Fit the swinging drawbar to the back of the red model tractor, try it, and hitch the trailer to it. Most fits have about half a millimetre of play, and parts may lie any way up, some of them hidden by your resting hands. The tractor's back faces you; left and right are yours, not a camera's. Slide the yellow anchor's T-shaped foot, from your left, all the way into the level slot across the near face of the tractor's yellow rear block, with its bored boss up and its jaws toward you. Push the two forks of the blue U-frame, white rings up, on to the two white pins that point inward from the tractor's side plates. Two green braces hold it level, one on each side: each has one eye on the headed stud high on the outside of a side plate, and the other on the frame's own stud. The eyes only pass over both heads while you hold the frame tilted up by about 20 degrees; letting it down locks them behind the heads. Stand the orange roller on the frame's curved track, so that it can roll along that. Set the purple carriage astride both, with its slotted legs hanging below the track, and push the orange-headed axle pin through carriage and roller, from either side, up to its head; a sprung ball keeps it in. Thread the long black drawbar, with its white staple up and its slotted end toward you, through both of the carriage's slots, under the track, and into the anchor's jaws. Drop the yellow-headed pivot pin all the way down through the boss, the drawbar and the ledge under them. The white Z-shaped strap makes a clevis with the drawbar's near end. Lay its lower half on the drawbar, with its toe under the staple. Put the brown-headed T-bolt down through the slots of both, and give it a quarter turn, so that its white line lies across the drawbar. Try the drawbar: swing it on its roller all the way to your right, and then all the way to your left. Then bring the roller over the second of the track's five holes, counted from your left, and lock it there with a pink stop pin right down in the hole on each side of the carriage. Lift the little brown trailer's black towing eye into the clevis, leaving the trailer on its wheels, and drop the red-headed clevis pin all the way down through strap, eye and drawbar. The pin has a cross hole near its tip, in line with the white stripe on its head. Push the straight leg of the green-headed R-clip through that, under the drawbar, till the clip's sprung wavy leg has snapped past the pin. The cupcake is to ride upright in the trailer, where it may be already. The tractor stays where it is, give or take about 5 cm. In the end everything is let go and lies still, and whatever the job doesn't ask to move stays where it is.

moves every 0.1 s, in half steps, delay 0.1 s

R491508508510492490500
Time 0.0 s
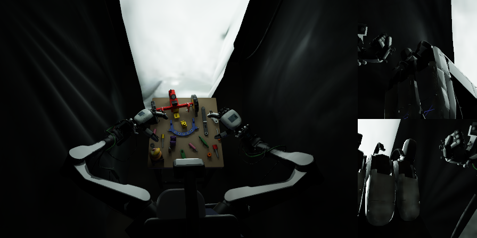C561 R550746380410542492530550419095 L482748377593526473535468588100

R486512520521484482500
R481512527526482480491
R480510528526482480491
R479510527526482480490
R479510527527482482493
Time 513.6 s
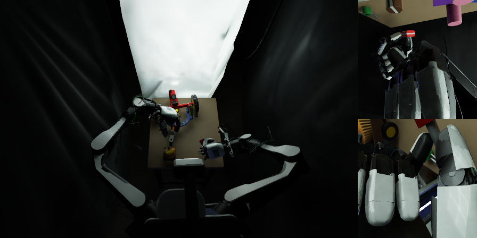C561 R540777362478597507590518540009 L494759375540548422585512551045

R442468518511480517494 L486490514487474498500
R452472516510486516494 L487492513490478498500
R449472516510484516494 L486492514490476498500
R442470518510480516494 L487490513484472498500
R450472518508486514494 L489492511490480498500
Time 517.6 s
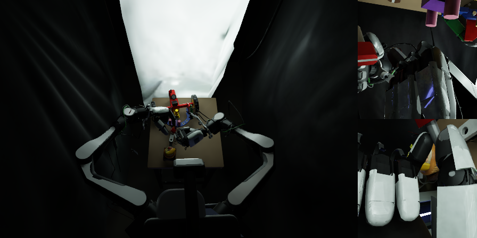C561 R502759372446583511555525580009 L493754377576530443555517582045

L509502492
L507502493
L509504492
L510504490
L507502493
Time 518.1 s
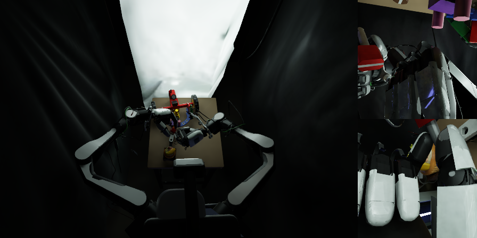C561 R502759372446583511555525580009 L496755375576531443555517582045

L504500496
hold
L500500500500500500460
L499500501501500499460
L499500501500500500471
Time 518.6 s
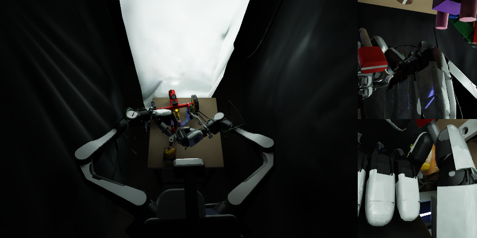C561 R502759372446583511555525580009 L496755375576531443555517582024

L500500500500500500480
L499500501501500501480
L499500501501500501480
hold
hold
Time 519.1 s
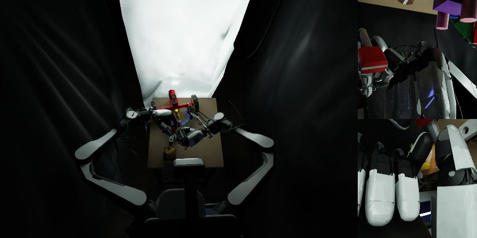C561 R502759372446583511555525580008 L496755375576530443555517582024

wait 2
R500500500500500500520
R500500500500500500520
R500500500500500500515
R500500500501500499509 L504496499
R500500500501500499507 L506496497
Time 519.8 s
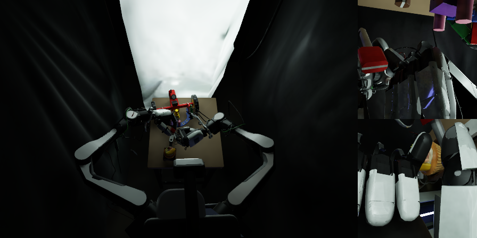C561 R502759372446583510555526580018 L496756375576532443554517582024

R500500500501500501505 L503498497
R500500500501500501505
hold
hold
hold
